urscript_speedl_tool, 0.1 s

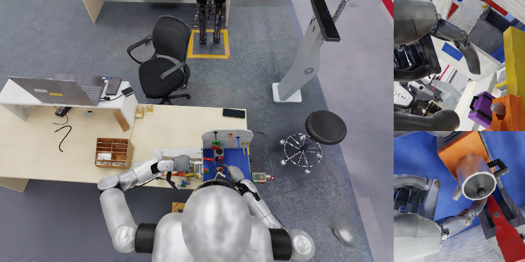R 122 1199 369, -61 79 6, -3 -10 99, 66, tips 51 103 118, 44 187 113, 15 109 55, -1 115 59, -24 114 57. L -84 1182 410, 6 83 55, -100 5 3, 46, tips 43 -116 99, 45 -159 130, 17 -105 64, 1 -110 63, -23 -110 63. Camera 1316, -1 88 47, 100 1 0

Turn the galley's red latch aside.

speedl(in_tool([-0.002, 0.006, -0.147, -0.03, 0.01, -0.01]), a=5) # right
rq_move(74) # right
set_thumb([0.000, 0.000, 0.000]) # right
set_index([0.000, 0.000, 0.000]) # right
set_middle([0.000, 0.000, 0.000]) # right
set_ring([0.000, 0.000, 0.000]) # right
set_little([0.000, 0.000, 0.000]) # right
speedl(in_tool([0.000, 0.000, 0.000, 0.00, 0.00, 0.00]), a=5) # left
rq_move(118) # left
set_thumb([0.000, 0.000, 0.000]) # left
set_index([0.000, 0.000, 0.000]) # left
set_middle([0.000, 0.000, 0.000]) # left
set_ring([0.000, 0.000, 0.000]) # left
set_little([0.000, 0.000, 0.000]) # left
